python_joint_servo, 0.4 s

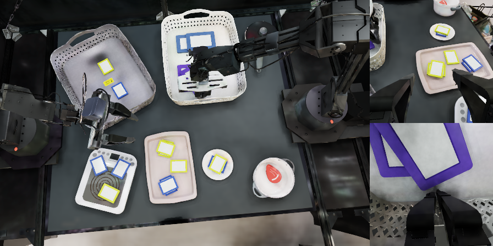R joints -14 17 21 -2 53 77, 93 -100 21, 0 -1 -100, 0 -100 1, 0. L joints -1 -19 66 23 -21 -20, -34 112 135, -16 -89 -42, -99 14 8, 54. Camera -232 -28 833, 28 -1 -96, -8 -100 -1
right.servo_j([-0.249, 0.289, 0.368, -0.036, 0.922, 1.344])
right.gripper.move(0.000)
left.servo_j([-0.014, -0.336, 1.149, 0.395, -0.368, -0.348])
left.gripper.move(0.054)

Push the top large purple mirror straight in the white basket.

right.servo_j([-0.264, 0.333, 0.302, -0.031, 0.950, 1.328])
